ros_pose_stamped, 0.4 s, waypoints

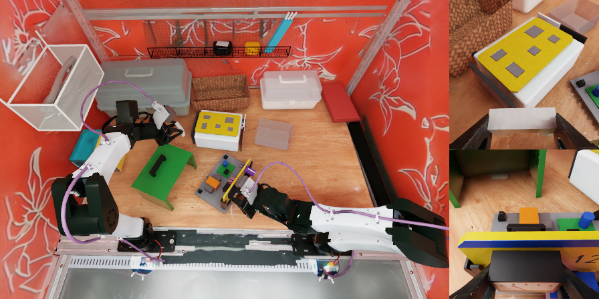R 148 -5 103, 49 75 -43, 84 -54 0, 46. L 367 210 180, 49 -69 -52, -80 -59 3, 45. Camera -117 12 845, 51 3 -86, 2 -100 -2
right_pose: {position: {x: 0.1482, y: -0.0052, z: 0.1029}, orientation: {x: -0.744, y: -0.405, z: -0.468, w: 0.253}}
right_gripper: {position: 0.0456}
left_pose: {position: {x: 0.3669, y: 0.2100, z: 0.1801}, orientation: {x: 0.782, y: -0.388, z: 0.429, w: 0.231}}
left_gripper: {position: 0.0451}

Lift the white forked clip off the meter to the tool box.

right_pose: {position: {x: 0.1471, y: -0.0062, z: 0.1010}, orientation: {x: -0.743, y: -0.410, z: -0.464, w: 0.252}}
right_gripper: {position: 0.0002}
left_pose: {position: {x: 0.4947, y: 0.3085, z: 0.1607}, orientation: {x: 0.866, y: -0.099, z: 0.486, w: 0.067}}
left_gripper: {position: 0.0000}
